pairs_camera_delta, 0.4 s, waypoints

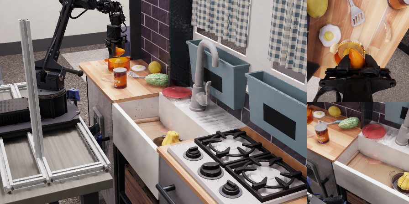R -130 -183 1593, 0 92 40, -71 28 -65, 29. Camera 697, 0 -91 -41

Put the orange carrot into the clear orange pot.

position x=+0 y=+17 z=+6 rotation rx=+0.5 ry=-0.3 rz=+0.1 grip=-29
